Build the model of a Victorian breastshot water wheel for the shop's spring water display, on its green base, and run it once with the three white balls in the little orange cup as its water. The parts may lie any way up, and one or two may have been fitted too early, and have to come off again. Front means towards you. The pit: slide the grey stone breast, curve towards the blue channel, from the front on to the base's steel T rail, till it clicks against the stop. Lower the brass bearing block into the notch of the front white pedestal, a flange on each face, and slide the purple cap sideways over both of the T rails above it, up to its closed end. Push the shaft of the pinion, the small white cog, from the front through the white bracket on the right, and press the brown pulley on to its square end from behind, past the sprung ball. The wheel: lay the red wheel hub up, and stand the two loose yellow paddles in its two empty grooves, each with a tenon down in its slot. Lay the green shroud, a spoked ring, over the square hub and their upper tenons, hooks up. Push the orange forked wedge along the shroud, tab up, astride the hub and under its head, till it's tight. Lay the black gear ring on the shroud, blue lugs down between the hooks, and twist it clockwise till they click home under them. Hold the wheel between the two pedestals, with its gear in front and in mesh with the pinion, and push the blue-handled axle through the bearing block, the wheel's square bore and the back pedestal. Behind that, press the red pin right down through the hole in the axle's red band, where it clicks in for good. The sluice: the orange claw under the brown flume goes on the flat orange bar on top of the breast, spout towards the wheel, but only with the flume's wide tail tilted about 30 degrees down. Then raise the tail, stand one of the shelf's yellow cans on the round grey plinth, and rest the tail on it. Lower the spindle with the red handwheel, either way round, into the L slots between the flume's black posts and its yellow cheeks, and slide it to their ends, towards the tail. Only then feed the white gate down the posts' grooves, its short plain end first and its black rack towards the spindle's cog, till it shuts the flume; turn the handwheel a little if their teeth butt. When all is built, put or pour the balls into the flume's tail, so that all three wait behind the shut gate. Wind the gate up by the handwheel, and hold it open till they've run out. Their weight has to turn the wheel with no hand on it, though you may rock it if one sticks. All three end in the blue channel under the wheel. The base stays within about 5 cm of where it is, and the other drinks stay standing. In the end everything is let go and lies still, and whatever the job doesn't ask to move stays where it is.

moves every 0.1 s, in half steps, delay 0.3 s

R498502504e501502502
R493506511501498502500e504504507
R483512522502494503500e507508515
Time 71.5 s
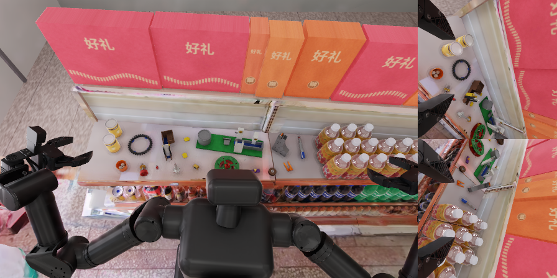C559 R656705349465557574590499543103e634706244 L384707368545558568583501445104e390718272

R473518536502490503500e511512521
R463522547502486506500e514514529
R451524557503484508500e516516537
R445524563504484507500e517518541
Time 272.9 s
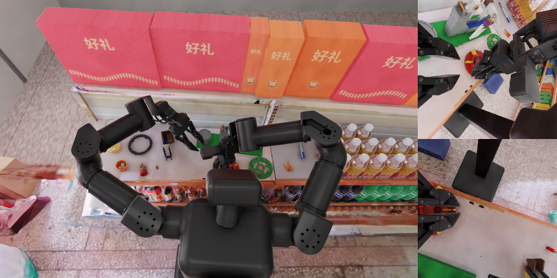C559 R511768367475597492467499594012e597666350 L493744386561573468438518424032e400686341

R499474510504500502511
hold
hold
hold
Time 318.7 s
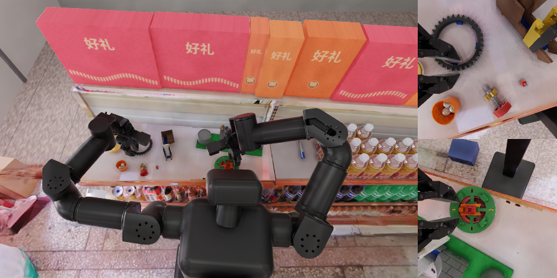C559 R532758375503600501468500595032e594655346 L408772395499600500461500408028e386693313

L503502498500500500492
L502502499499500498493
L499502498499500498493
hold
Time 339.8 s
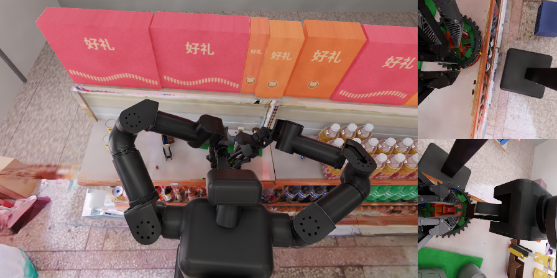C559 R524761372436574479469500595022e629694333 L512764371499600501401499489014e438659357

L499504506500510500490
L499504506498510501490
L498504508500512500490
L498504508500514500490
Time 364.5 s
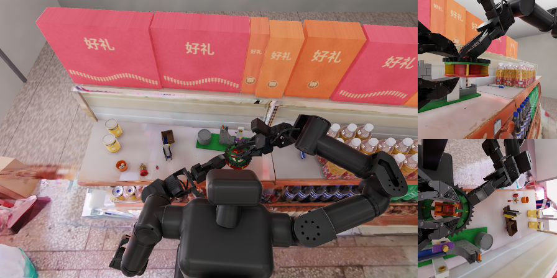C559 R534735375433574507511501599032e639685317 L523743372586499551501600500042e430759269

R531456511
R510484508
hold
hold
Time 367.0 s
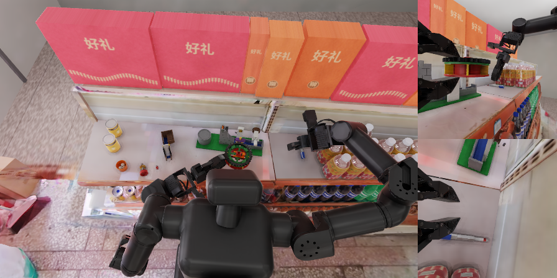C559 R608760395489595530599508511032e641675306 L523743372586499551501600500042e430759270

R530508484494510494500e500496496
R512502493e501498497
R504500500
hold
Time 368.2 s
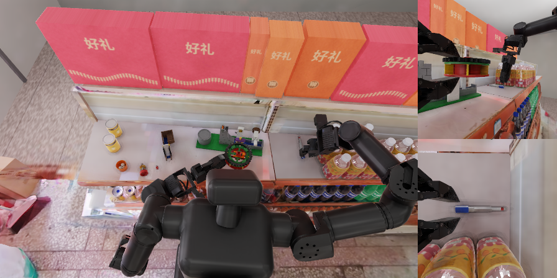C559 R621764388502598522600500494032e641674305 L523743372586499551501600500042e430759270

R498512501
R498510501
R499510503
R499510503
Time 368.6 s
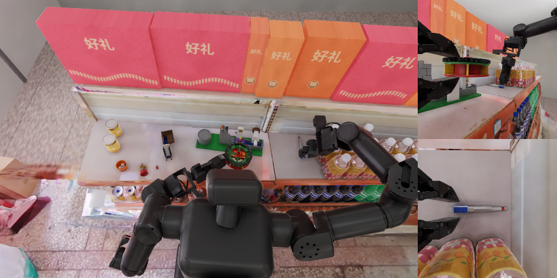C559 R621766389502598522600500494032e641675305 L523743372586499551501600500042e430759270

R499508503
R499506503
R499506503
R499508503
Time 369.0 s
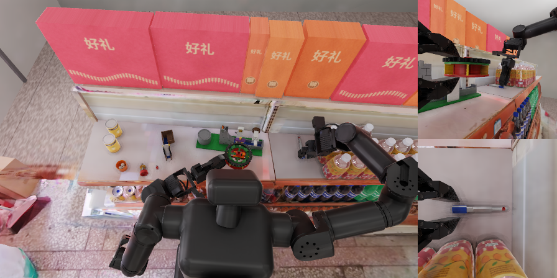C559 R621768389502598521600500494032e641675306 L523743372586499551501600500042e430759270

R499508503
R499508503
R498506504
R498506504
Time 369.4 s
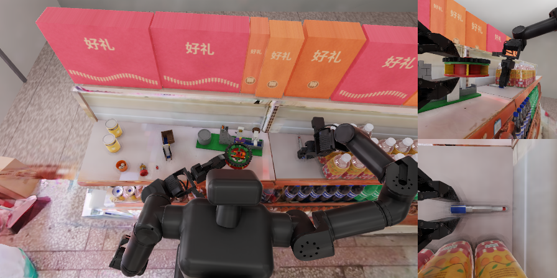C559 R621770389502598521600500494032e641675307 L523743372586499551501600500042e430759270

R499504503
R499500503500500500476
R499498503500500500476
R501498502500500500482
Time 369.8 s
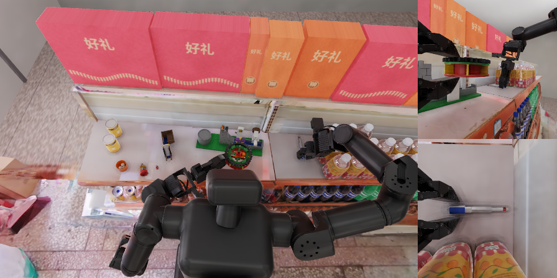C559 R621772389502598521600500494032e641675308 L523743372586499551501600500042e430759270

R500500500500500500491
R500500500500500500491
R500500500500500500491
hold
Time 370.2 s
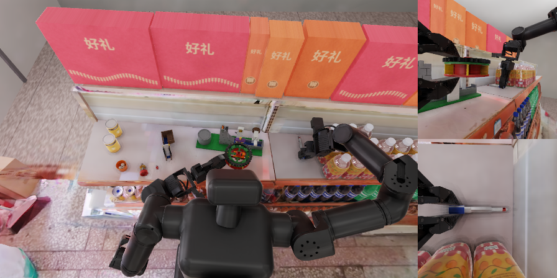C559 R621772390502598521600500494018e641675308 L523743372586499551501600500042e430759270

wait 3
R500478500 L500474500
R500456500 L500450500
R500464507 L500460500
R500484507 L500488500
R499496503
R498496501
hold
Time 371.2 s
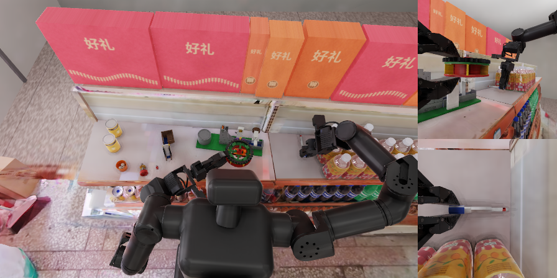C559 R621767390502598521600500494018e641674307 L523736372586499551501600501042e430760271

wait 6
L501498502503500501490e499500503
L507492503506502498490e500504512
L515482509511504498490e502508525
L525476513518506498490e504512540
L532464513525506498490e504516552
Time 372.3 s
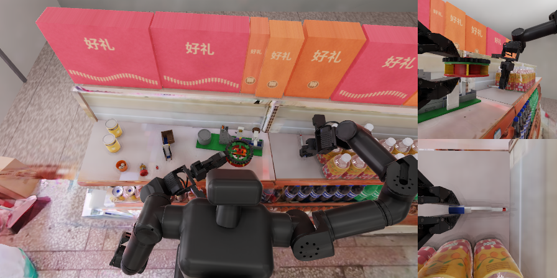C559 R621766390502598521600500494018e641673307 L523736372586498551502600501042e430760272

L539458513528508496490e507516564
L546450513533512496490e509516577
L552448512537514498490e510512591
L558444506539516499490e511506600
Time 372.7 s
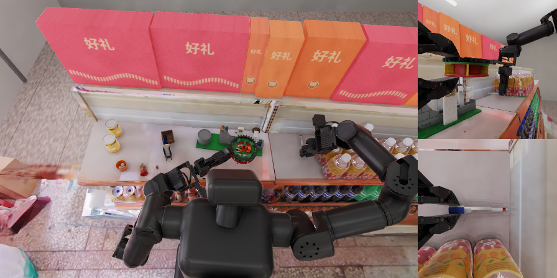C559 R621766390502598521600500494018e641673307 L528730374588489546504599514042e430762280

L563444498543520501490e511500607
L565446494546522502490e510490614
L565450490549522502490e511480618
L566460484549524507490e512470620
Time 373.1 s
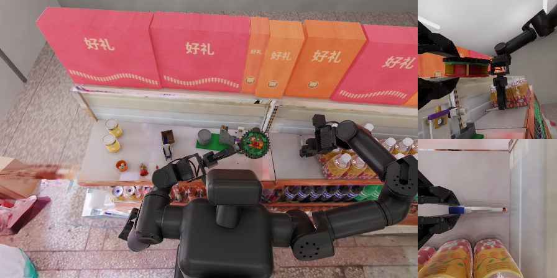C559 R621766390502598521600500494018e641673307 L539720375592477532510592538042e432764297

L564470481550526511490e511458623
L560478483552528515490e511444623
L553490486552528519490e511432618
L543500494552526522490e509422612
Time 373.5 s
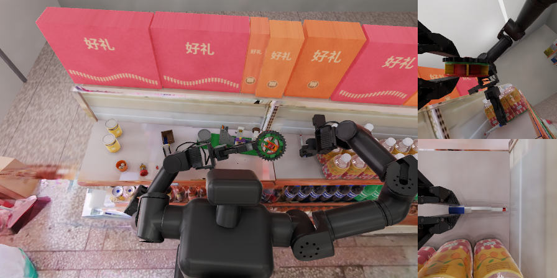C559 R621766390502598521600500494018e641673307 L553711372596473507517575564042e434760320

L533510503550524523490e506412603
L521518515549522528490e505402594
L508524528546520532490e506394584
L496518543545516533490e506388574
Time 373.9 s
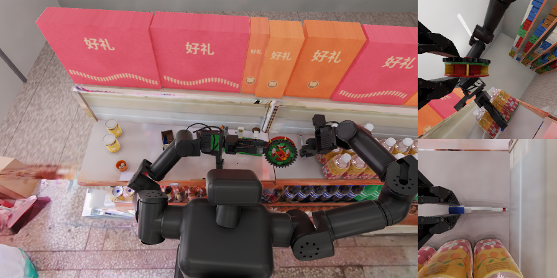C559 R621766390502598521600500494018e641673307 L562711368597488479524552582042e436746342

L484516557543512534490e503386562
L472508568540508537490e503384550
L461500577537504536490e501386539
L454488581535500532490e500388526
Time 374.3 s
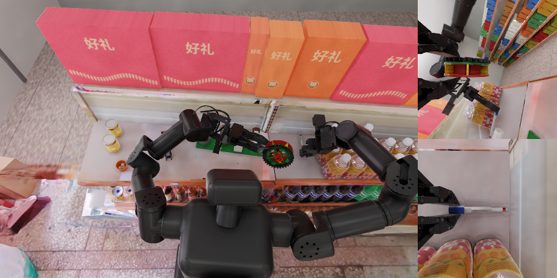C559 R621766390502598521600500494018e641673307 L563717373592518465528531591042e437726358

L446480584530496533490e499394517
L444470583527494532490e499400510
L443462578525492529490e499408503
L445458570522492524490e496418498
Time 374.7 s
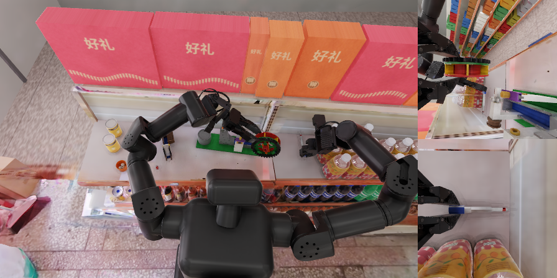C559 R621766390502598521600500494018e641673307 L555719386582548469526516595042e437705365

L447456562519490519490e496430493
L451458554518490517490e495442492
L458464543513492513490e497452492
L471472533510492508490e498466494
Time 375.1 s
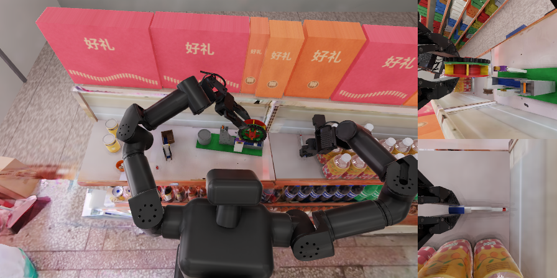C559 R621766390502598521600500494018e641673307 L543713400572567480520507598042e437688366

L482482523509494506490e500480496
L491490513505498504490e501490497
L497496507
L500498507
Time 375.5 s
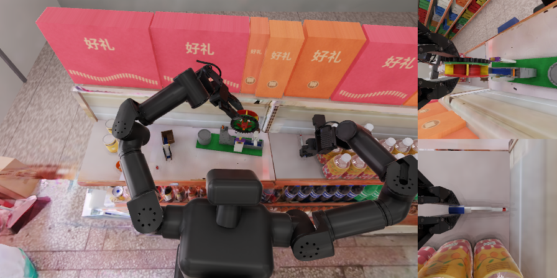C559 R621766390502598521600500494018e641673307 L536707406567573489516501599042e437680364

L500500507
L500500507
L499498506
L499498506
L499500506
L499500506
L499498506
L500498507
L500500507
L499500506
L499500506
L499500506
L500498507
L500498507
L500500504
hold
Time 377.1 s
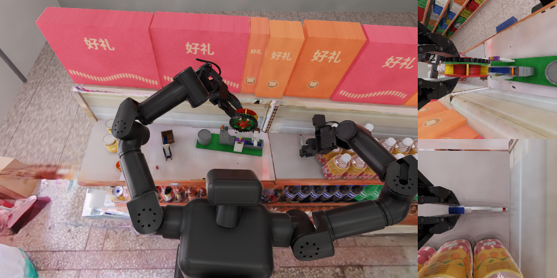C559 R621766390502598521600500494018e641673307 L536706407566574489515501599042e437679364

hold
hold
hold
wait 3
L500518500e497514502
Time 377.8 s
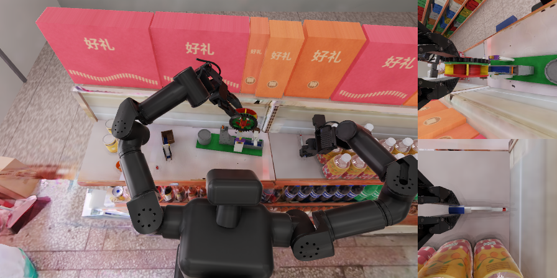C559 R621766390502598521600500494018e641673307 L536706407566574490515500599042e437679364

L498550501e490540504
L497562499e488546503
L496540498e491528501
L499510498
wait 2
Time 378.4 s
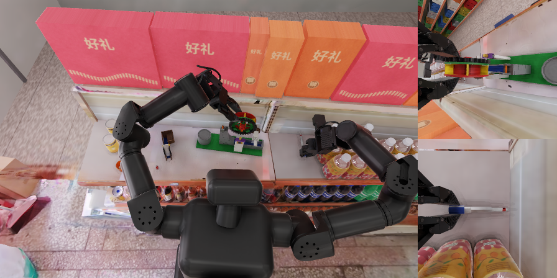C559 R621766390502598521600500494018e641674307 L536714407566575490515500599042e436684365

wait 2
R483502496500498504490e504508495
R435506484502496515490e512526481
R380506464505496530490e521550463
R345492446507496538490e528570442
R337468433510498541490e524580426
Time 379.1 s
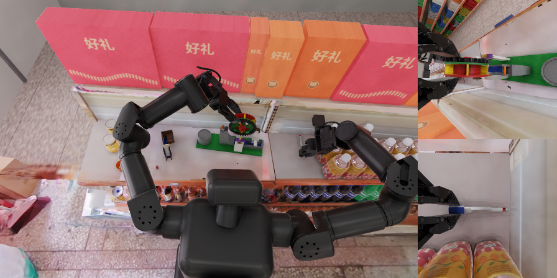C559 R618766389499598522600502495018e641676305 L536715407566574490515500599042e435685365

R347448422510500541490e516580417
R374438416510502534490e508574412
R405440420509502525490e499562416
R433452436507502519490e495546432
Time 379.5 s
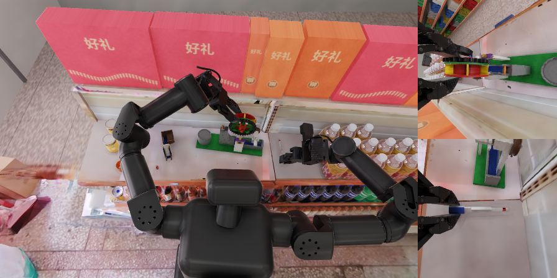C559 R588762377473592527596529497018e646688294 L536715407566574490515500599042e435685365

R463470460505502511490e496526455
R488490484e498510482
R498498497
hold
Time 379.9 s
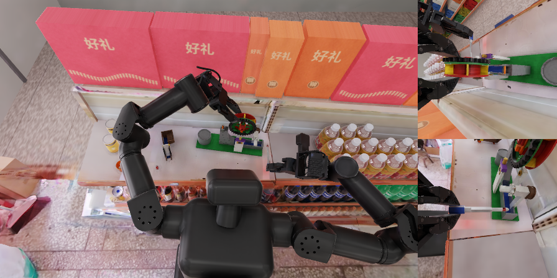C559 R570751363458585532589545497018e646700279 L536715407566574490515500599042e435685365

hold
hold
R475494490500502507490e498506494
R421480465500506519490e495520477
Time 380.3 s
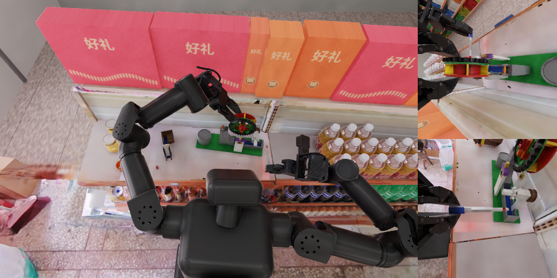C559 R569750362457585532589546497018e646701276 L536715407566574490515500599042e435685365

R382466440501506528490e490530466
R400470443502502525490e491526470
R455486469500500512490e496512486
R490498492
hold
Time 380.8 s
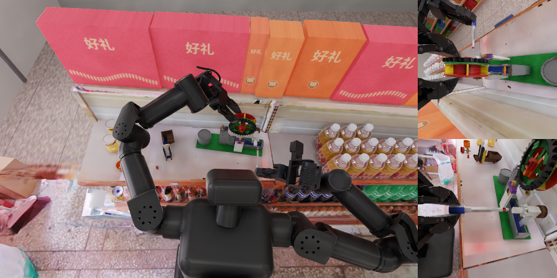C559 R553746354447578535581558494018e645705273 L536715407566574490515500599042e435685365

hold
hold
hold
R493502504499500503490e503494508
